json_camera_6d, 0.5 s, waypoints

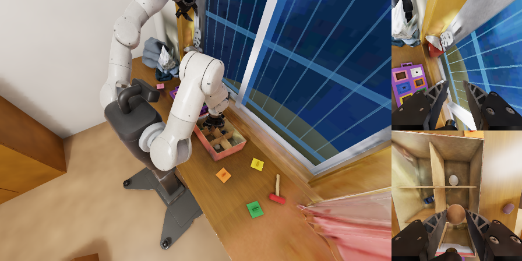R 107 -13 939, 0 58 82, -87 40 -28, 37. L -8 -672 857, 48 2 87, 76 -50 -41, 32. Camera 913, 0 -58 -82
{"right": {"position": [0.107, -0.013, 0.939], "rotation": [0.491, 0.711, -0.503, -0.871, 0.402, -0.281], "gripper": 0.037}, "left": {"position": [-0.008, -0.672, 0.857], "rotation": [-0.435, -0.863, 0.257, 0.759, -0.504, -0.412], "gripper": 0.032}}

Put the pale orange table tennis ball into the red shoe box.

{"right": {"position": [0.108, 0.018, 0.980], "rotation": [0.490, 0.712, -0.503, -0.872, 0.401, -0.282], "gripper": 0.000}, "left": {"position": [-0.008, -0.672, 0.856], "rotation": [-0.434, -0.864, 0.257, 0.759, -0.504, -0.412], "gripper": 0.031}}
